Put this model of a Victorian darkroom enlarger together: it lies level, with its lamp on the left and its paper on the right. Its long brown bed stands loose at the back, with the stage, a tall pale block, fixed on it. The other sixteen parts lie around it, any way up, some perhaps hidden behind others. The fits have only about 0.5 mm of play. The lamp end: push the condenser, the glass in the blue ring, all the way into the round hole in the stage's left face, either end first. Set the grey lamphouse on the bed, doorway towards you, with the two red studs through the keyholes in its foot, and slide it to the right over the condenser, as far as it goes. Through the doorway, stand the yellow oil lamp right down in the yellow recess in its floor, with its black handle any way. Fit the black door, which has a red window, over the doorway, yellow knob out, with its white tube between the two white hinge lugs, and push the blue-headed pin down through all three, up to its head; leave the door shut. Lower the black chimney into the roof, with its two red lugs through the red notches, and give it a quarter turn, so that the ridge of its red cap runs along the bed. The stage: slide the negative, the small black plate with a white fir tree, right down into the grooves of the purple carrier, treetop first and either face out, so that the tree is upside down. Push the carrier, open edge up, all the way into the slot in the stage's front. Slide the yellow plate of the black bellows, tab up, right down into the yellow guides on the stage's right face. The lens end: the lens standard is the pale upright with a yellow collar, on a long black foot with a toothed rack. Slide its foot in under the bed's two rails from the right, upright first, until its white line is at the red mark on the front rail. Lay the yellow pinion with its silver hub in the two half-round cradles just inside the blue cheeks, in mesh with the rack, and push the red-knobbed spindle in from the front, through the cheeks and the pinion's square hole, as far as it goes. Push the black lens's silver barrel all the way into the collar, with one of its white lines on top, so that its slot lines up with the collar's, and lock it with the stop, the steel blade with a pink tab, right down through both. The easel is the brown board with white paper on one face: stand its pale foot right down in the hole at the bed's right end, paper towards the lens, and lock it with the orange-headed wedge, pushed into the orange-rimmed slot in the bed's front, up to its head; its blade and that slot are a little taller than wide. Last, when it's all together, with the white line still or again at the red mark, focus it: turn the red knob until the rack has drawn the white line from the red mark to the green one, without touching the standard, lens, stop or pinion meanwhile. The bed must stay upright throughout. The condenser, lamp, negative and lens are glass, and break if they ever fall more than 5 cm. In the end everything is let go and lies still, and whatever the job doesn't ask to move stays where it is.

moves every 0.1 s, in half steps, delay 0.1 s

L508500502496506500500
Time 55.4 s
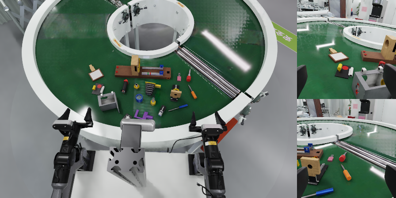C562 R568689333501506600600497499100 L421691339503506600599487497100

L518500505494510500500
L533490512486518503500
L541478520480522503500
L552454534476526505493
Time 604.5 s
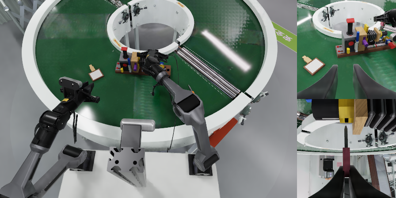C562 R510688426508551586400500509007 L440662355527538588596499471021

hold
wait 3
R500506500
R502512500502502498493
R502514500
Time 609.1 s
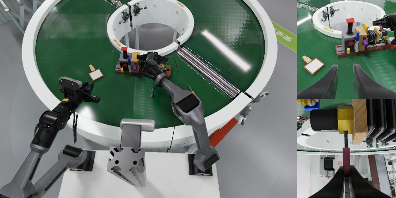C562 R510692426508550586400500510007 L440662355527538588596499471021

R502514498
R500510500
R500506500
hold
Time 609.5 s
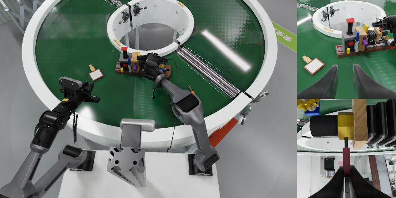C562 R510694426509550586401500510008 L440662355527538588596499471021

hold
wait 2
R500502498
R502506498
R502510500
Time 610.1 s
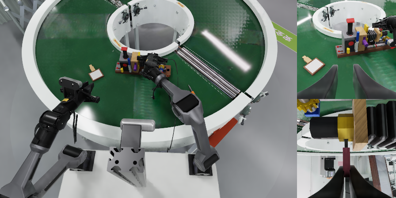C562 R510695426509550586401500510008 L440662355527538588596499471021

R502512500
R502514500
R502514500
R502512500
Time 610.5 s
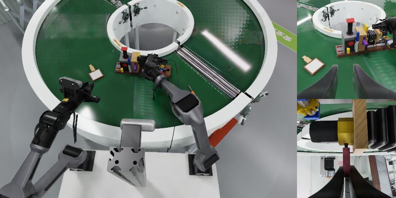C562 R510696426509549587401500510008 L440662355527538588596499471021

R502508500
R502504500
hold
hold
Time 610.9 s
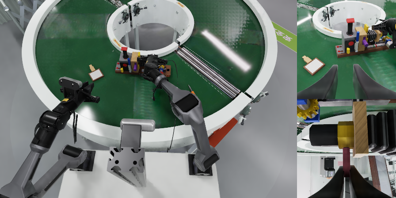C562 R510697426509549587401500510008 L440662355527538588596499471021

hold
R500502498500500500490
R500500500
R500500500500500500516
R500498500500500500516
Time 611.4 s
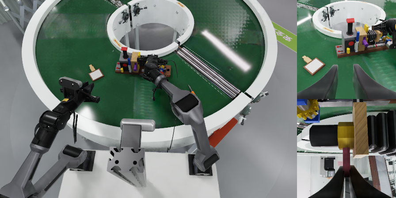C562 R510697426509549587401500510009 L440662355527538588596499471021

R500498500500500500511
hold
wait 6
R499492486 L498502506498498500500
R497486472 L495502512496496500500
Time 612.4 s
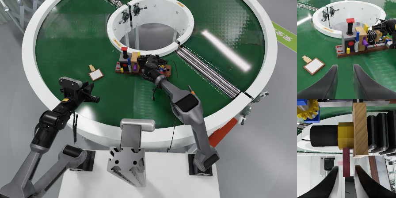C562 R510697426509549587400500510022 L440662355527538588596499471021

R496472448 L493504518494496502500
R495458432 L491502522494494502500
R498464450 L495494516
R508464462501508514500 L493494518496496500500
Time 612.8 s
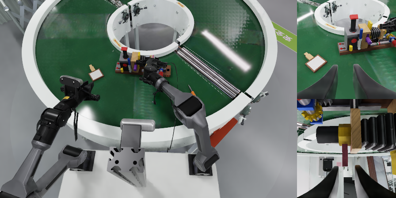C562 R508694418507550586400500508022 L439664358525542587596499473021

R518466467499514524500 L489498525494494500500
R528470467496520536500 L485502531492492500500
R531472471496524542500 L486504535490492498500
R531478475496524544500 L484506537490490498500
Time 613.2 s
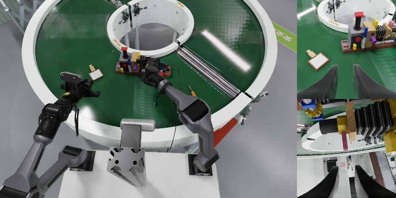C562 R509687412505551586402487514022 L437665362521546586597498477021

R533484476494524544500 L484506539488490499500
R533486476494524544500 L482508541488490499500
R531488477494524544500 L478510541486488497500
R527490477496522546500 L478514541486488497500
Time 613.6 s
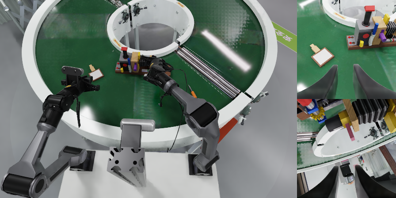C562 R515682407504554584410465527022 L434670369516554583598497482021

R525490477496522546500 L478510541488488497500
R523492477496522546500 L478510541488488495505
R519490479496520548500 L478512541486488495505
R517492479496520548500 L480512541486488495500
